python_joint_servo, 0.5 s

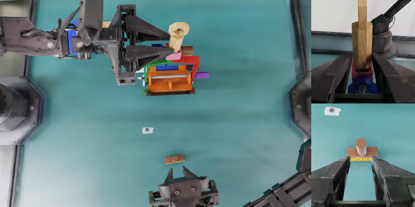R joints 39 41 -21 -38 94 123, -173 -30 99, 70 13 -70, 17 -98 -1, 25. L joints 14 -8 38 34 -29 -31, 71 -9 309, 1 -100 -7, -100 -2 5, 21. Camera -156 -7 792, 22 4 -97, 0 -100 -5
right.servo_j([0.678, 0.718, -0.360, -0.662, 1.648, 2.140])
right.gripper.move(0.025)
left.servo_j([0.250, -0.140, 0.668, 0.587, -0.500, -0.534])
left.gripper.move(0.021)

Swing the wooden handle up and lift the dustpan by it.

right.gripper.move(0.026)
left.servo_j([0.272, -0.169, 0.634, 0.591, -0.517, -0.548])
left.gripper.move(0.000)
